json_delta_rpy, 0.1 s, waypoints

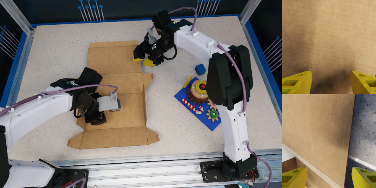R 450 -9 71, 2 66 -75, 4 -75 -66, 53. L 234 160 27, 5 -20 -98, -98 -20 -1, 45. Camera -1 6 696, 42 -1 -91, -5 -100 -1

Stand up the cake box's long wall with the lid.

{"right": {"position": {"x": 0.1, "y": 3.9, "z": -4.0}, "rotation": {"roll": 0.0, "pitch": 0.0, "yaw": 0.5}, "grip": 0.58}, "left": {"position": {"x": -2.8, "y": 1.2, "z": 1.8}, "rotation": {"roll": 0.1, "pitch": 0.5, "yaw": -0.8}, "grip": 0.01}}
